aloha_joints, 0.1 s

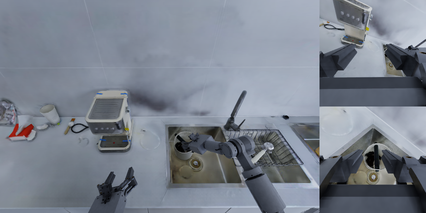R joints 108 -96 -90 -92 4 64 -21, 616 -159 250, 62 26 -74, 58 -79 21, 44. L joints 111 107 -20 -104 88 80 -92, 363 146 408, 91 -6 -40, 7 -95 31, 66. Torso joints 34. Base. Camera 105 2 992, 73 0 -68, 0 -100 0
[1.939, 1.869, -0.344, -1.814, 1.541, 1.401, -1.610, 0.89, 1.883, -1.684, -1.566, -1.601, 0.062, 1.123, -0.365, 0.59, 0.034, 0.000, 0.000, 0.000]

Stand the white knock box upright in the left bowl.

done
